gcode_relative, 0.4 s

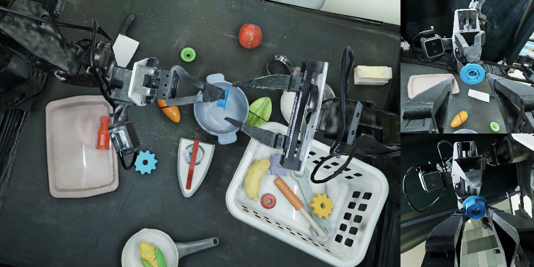R 37 14 294, 1 100 0, -28 0 -96, 26. L 42 41 292, 1 -100 -1, -96 -1 26, 42. Camera 171 14 753, -16 -3 -99, -23 97 1

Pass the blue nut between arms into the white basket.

T1 G91 G1 X0.0 Y0.0 Z0.0 A0.0 B0.0 C0.0 S21.6
T2 G91 G1 X0.2 Y0.6 Z0.0 A0.0 B0.0 C0.0 S43.3
